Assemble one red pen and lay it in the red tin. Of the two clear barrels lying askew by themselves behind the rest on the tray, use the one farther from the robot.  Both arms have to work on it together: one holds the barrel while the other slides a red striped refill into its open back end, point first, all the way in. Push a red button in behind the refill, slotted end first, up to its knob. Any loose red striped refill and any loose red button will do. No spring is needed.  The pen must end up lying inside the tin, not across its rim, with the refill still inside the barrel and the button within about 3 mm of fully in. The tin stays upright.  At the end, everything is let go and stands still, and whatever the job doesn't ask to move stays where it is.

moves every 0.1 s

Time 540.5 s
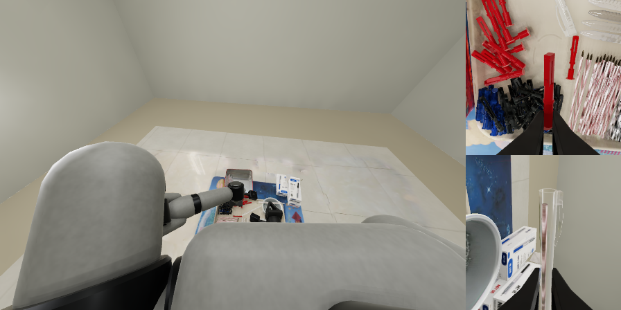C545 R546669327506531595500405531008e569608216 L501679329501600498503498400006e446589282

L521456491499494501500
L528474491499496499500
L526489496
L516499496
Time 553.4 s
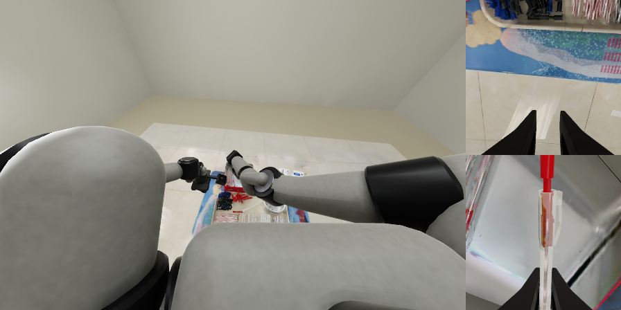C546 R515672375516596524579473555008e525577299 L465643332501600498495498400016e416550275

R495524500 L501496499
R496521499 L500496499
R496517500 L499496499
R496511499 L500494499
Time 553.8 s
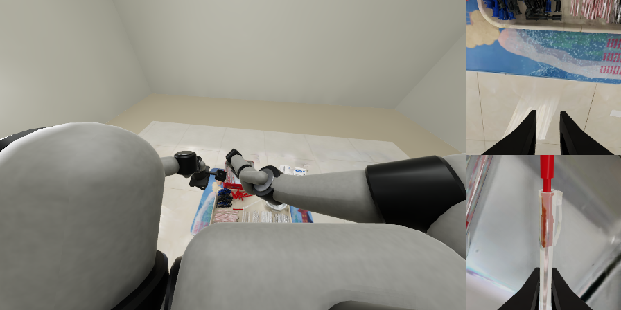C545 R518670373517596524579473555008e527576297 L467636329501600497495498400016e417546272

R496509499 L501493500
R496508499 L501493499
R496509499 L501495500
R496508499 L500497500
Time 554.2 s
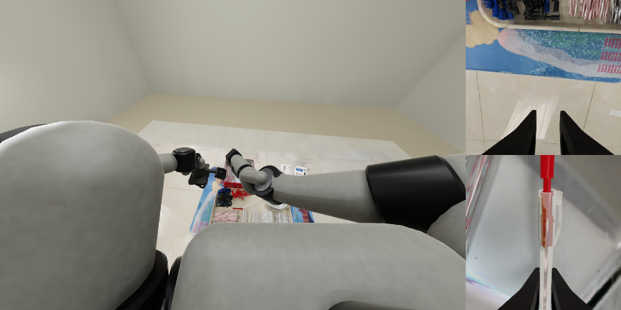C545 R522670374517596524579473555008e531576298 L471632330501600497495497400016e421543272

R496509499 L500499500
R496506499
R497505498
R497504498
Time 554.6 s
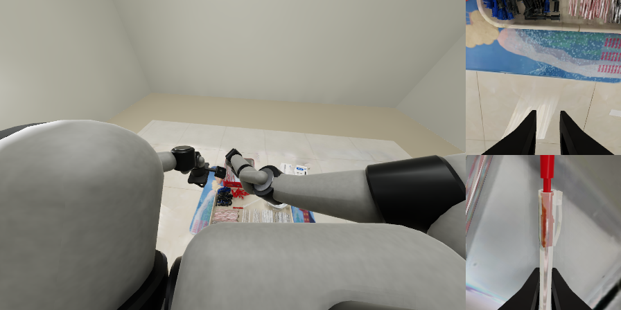C545 R517670373517596524579473555008e526576297 L466631330501600497494497400016e415542272

R496503498 L501498500
R497503499
R497502499
R497502499
R497502499
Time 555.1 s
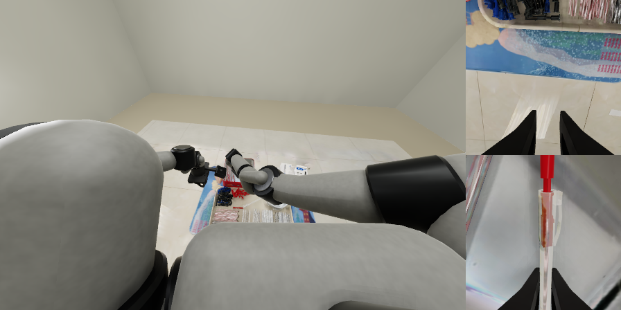C545 R517670373517596523579473555008e526576297 L466630330501600497494497400016e415542272

R497502499
R497502499
R498501500
hold
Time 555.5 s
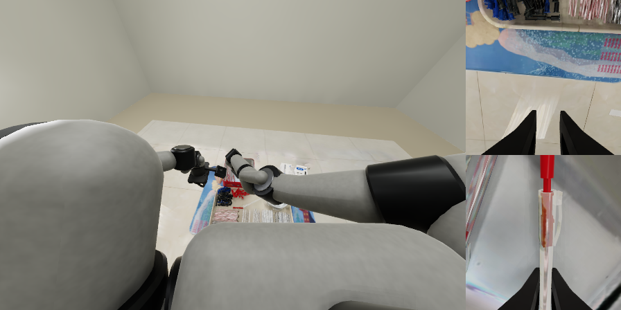C545 R516671372516596523579474555008e526576297 L466630330501600497494497400016e415542272

hold
hold
R500501500500500500512
R499501500500500500512
R499501500500500500509
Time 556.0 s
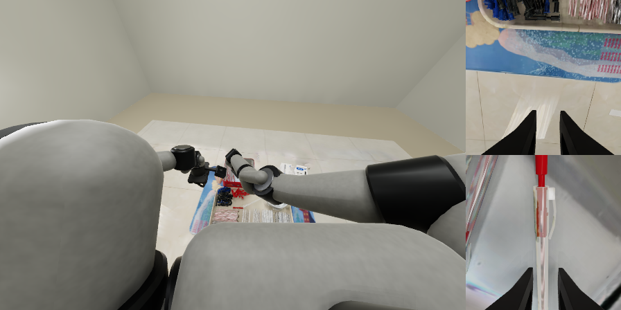C545 R516671372516596523579474555018e526576297 L466630330501600497494497400016e415542272

hold
hold
hold
hold
R499496499
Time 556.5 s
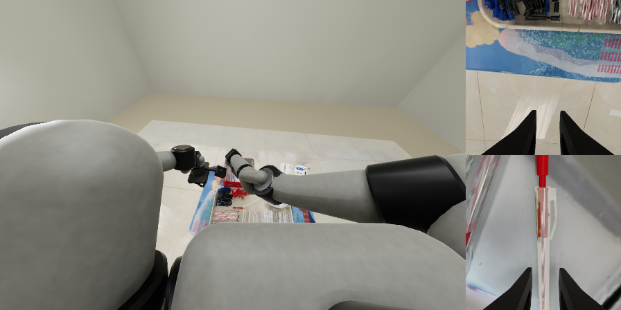C545 R516671372516596523579474555019e526575297 L466630330501600497494497400016e415542272

R499490498
R498480498
R498472501
R499462504 L501499501
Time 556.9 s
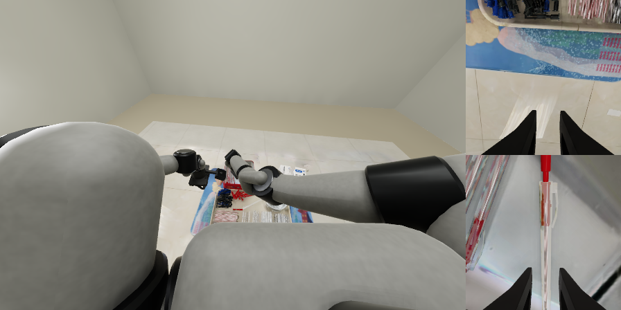C545 R515670371515596522579475556019e527574297 L467634329501600497496497400016e417544272

R500455506
R501449509500501499500 L501502499
R501463506501500500500e511470505 L501503499
R501463504e514472505 L501503499
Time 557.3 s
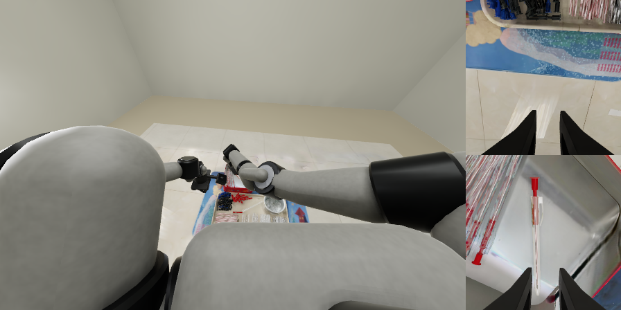C546 R510664377513596524579476556019e525572301 L465642332501600497495497400016e416550275

R511479499 L500504499
R514488501500501497500 L500504499
R506494501 L500506501
R506497501 L499508500
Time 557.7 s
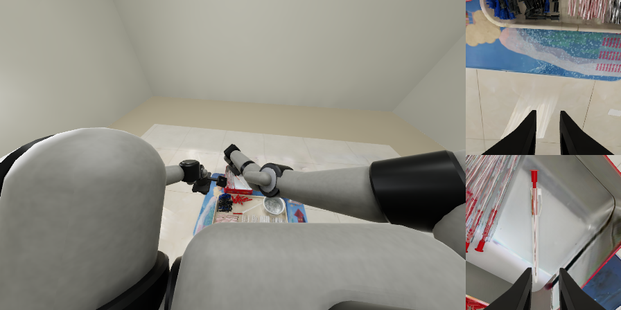C545 R512664374513597522579476557019e530573299 L467646329501600497496497400016e418552273

R507497502e496496500 L500506500
R506497501e495495500 L500503501
R503498501e494496500
R502498501e492496499
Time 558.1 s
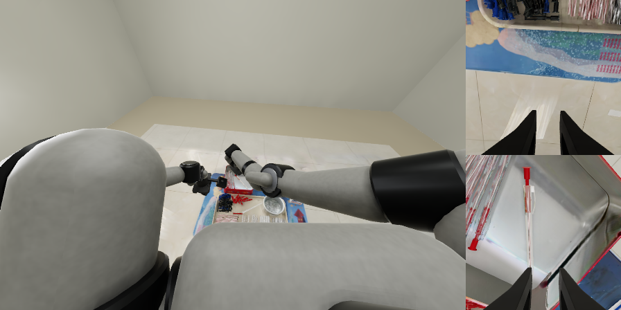C545 R514664374514596522579475556019e531573300 L467647329501600497496497400016e419553273

R500498501e492496499
Re492496499
Re492496499
Re492496499
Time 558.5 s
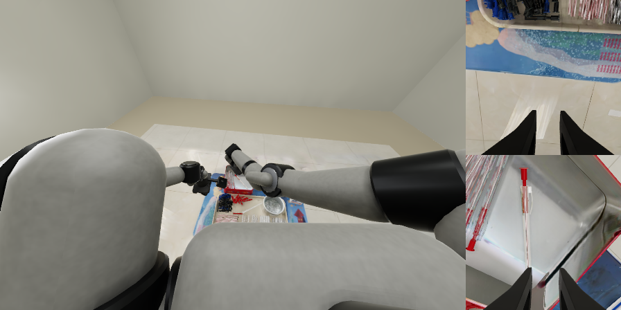C545 R514663374515596523579475556019e531573300 L467648329501600497496497400016e419553273

Re492496499
Re492497498
Re492497498
Re492497498
Re492497498
Re492497498
Re492497498
Re492497498
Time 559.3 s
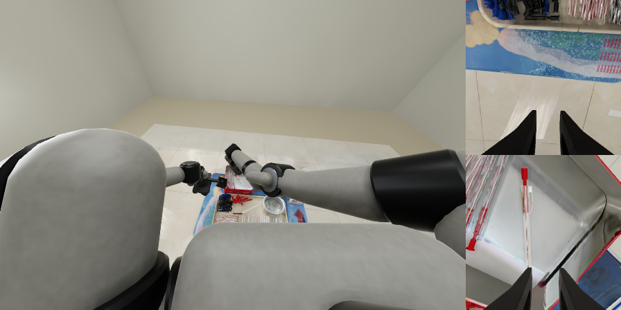C545 R514663374515596523579475556019e531573300 L467648329501600497496497400016e419553273

Re492497498
Re492497499
Re492496499
Re492497499
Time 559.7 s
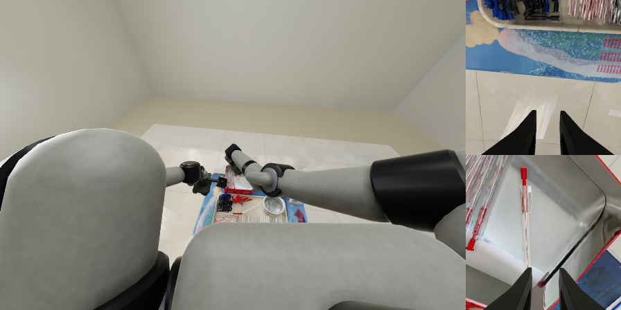C545 R514663374515596523578474556019e531573300 L467648329501600497496497400016e419553273

Re492497499
Re492496499
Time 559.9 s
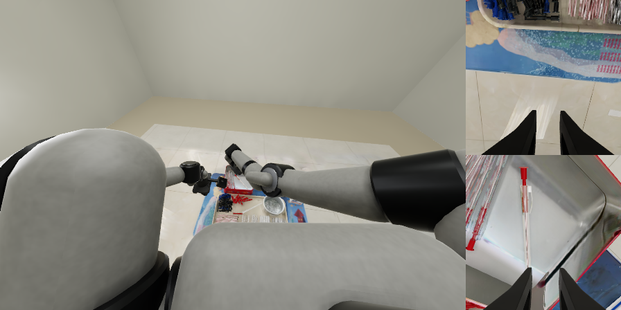C545 R514663374515596523578474556019e531573300 L467648329501600497496497400016e419553273

done
